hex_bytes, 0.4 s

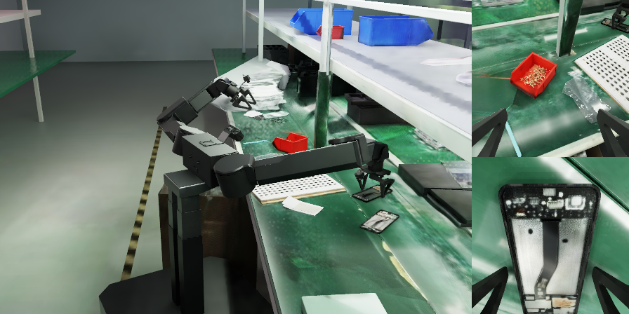R 530 762 1708, 0 100 0, -61 0 79, 94. L 74 548 2222, 81 55 -21, -24 0 -97, 99. Base. Camera 776, 0 34 94, 100 0 0

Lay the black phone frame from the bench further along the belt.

8198168087F981F7F210780080080080080080001B800800800
